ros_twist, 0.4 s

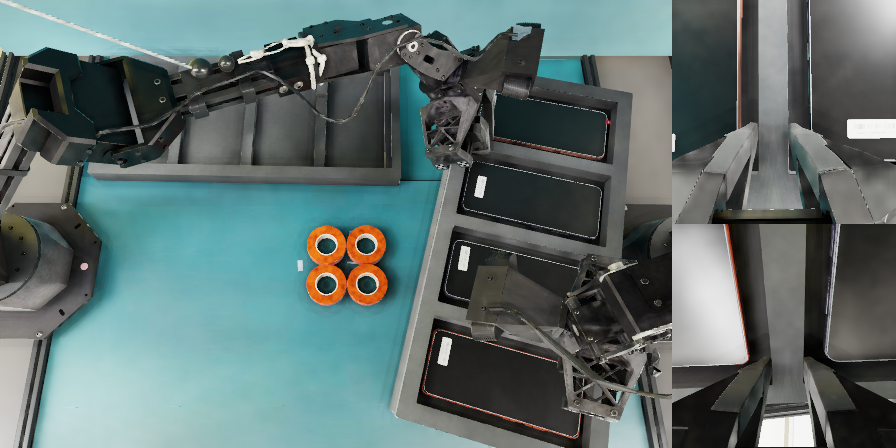R -115 -270 162, -11 -28 -95, 96 -28 -3, 16. L 151 -192 141, -21 -65 -73, -96 27 3, 16. Camera -136 5 694, 29 1 -96, 0 -100 -1

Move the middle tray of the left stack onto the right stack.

right_twist: {linear: {x: 0.001, y: 0.002, z: -0.001}, angular: {x: 0.01, y: 0.01, z: 0.00}}
right_gripper: {position: 0.000}
left_twist: {linear: {x: -0.002, y: 0.000, z: 0.000}, angular: {x: 0.00, y: 0.00, z: 0.00}}
left_gripper: {position: 0.000}
